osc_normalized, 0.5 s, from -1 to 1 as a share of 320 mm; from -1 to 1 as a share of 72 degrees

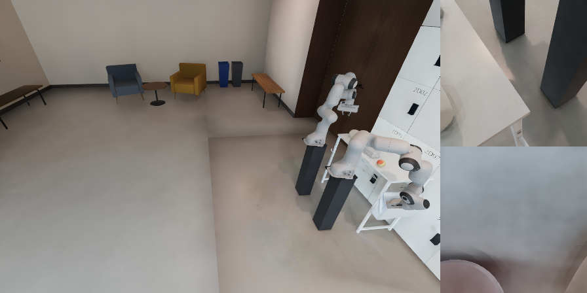R 408 -451 -244, -6 63 -78, 100 4 -5, 6. L 385 471 214, -19 -38 -90, -84 53 -4, 39. Camera -1235 -1528 1206, 7 83 -56, 100 -9 0

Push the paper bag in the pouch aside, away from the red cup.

[0.178, -0.003, 0.050, 0.000, 0.000, 0.000, 0.81, 0.000, 0.000, 0.000, 0.000, 0.000, 0.000, -0.04]
